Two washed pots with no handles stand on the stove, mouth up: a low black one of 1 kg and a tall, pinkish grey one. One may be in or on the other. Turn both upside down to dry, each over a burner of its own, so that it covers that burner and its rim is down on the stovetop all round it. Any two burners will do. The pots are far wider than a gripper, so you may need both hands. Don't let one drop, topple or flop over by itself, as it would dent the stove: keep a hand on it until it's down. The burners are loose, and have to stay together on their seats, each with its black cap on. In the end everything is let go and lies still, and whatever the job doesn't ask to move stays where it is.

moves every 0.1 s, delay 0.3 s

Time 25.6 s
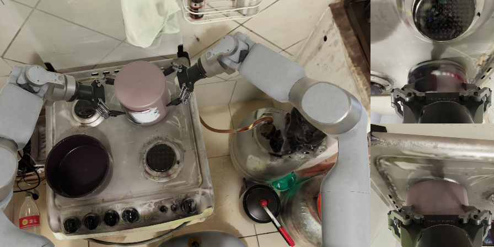C570 R477744365424563484522501402103e579653309 L450745359574566513484499599102e404650270

R493504494 L511500498
R493504494 L511500498
R493504494 L511500498
R493504494 L511500498
R493504494 L511500498
R493504494 L511500498
R493504494 L511500498
R493504494 L511500498
R493504494 L511500498
R496502496 L506498500
R500501499500500500500 L500496502501500499500
R509497497499498499500 L492490498500501500500
R519494495499497498500 L483485494499503500500
R530491489 L474476489500499500500
R537491480500501501500 L469468483501495500500
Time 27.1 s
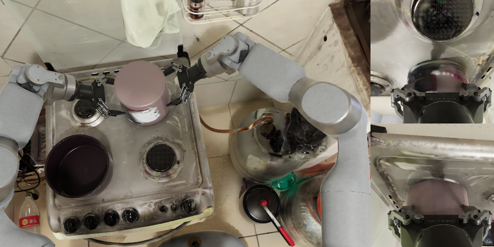C570 R478744364424563482523500403103e581652309 L450744358574566511485499599102e403649269

R533493464499502504500 L470463469501492499500
R526494454499502505500 L475462461500491499500
R512493447499501505500 L476465453500490497500
R501492446499501506500 L478468452501490496500
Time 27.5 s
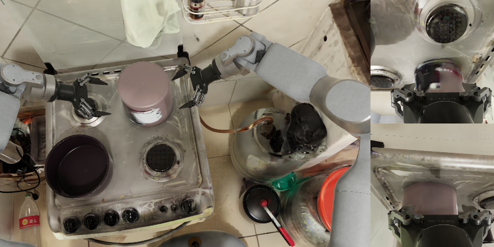C570 R492740359423562484522502402103e593646306 L437731352573566517479498598102e395641256

R488493445498500506500 L476476447501491496500
R481495446497499506500e512493492 L477477448502492495500
R471494449498497506500 L476483447502494493500e480537418
R466495452498496506500 L476488446502495493500e488569418
